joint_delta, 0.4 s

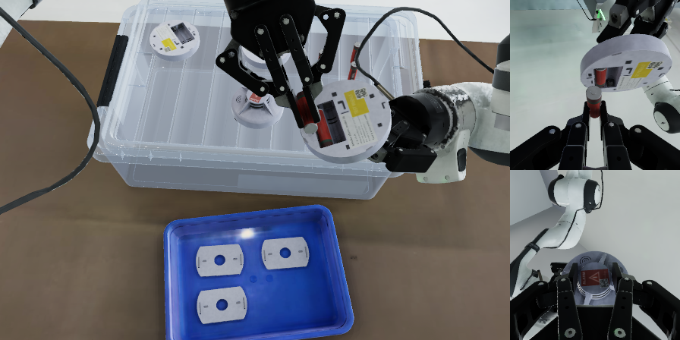R joints 14 -3 -2 -134 97 56 64, 311 -63 454, -52 73 45, -78 -62 11, 45. L joints -25 5 -11 -72 -47 64 -54, 294 -14 520, -62 -40 -67, 21 -91 35, 13. Camera 1 13 910, 50 4 -87, 7 -100 -1

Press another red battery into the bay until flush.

R500500500500500500500460 L485579489595492472427487
